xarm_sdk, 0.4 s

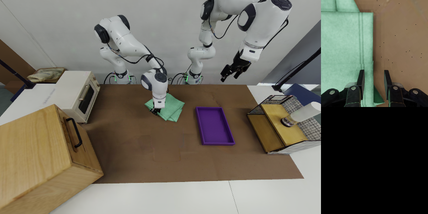R 528 -16 32, 4 -4 -100, 73 -68 6, 31. L 509 387 354, -2 -1 -100, 32 -95 0, 89. Camera 1017 -31 799, -58 4 -82, 2 100 4
right.set_servo_cartesian([528.2, -16.0, 32.4, 176.7, 0.4, 46.9])
right.set_gripper_position(300)
left.set_servo_cartesian([509.1, 387.2, 354.5, 179.8, 1.2, 18.4])
left.set_gripper_position(850)

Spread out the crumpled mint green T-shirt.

right.set_servo_cartesian([532.0, -18.1, 25.9, 175.9, -0.1, 46.9])
right.set_gripper_position(305)
